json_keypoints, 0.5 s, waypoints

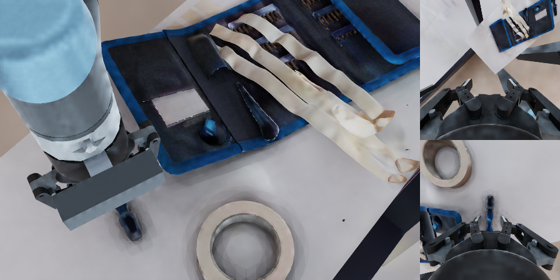R 360 -388 32, 0 0 -100, -33 -94 0, 50. L 328 253 408, 1 0 -100, -66 -75 -1, 85. Camera 588 -472 579, -30 34 -89, 75 66 0
{"right": {"points": [359.6, -387.9, 151.6, 371.6, -354.7, 31.7, 348.2, -420.7, 31.5]}, "left": {"points": [326.0, 252.5, 528.5, 292.6, 213.5, 408.0, 362.4, 291.9, 409.0]}}

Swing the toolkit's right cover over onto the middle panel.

{"right": {"points": [347.9, -398.7, 184.9, 365.6, -346.7, 71.8, 340.7, -416.8, 60.7]}, "left": {"points": [326.0, 252.5, 528.4, 292.5, 213.5, 407.9, 362.3, 292.0, 408.9]}}
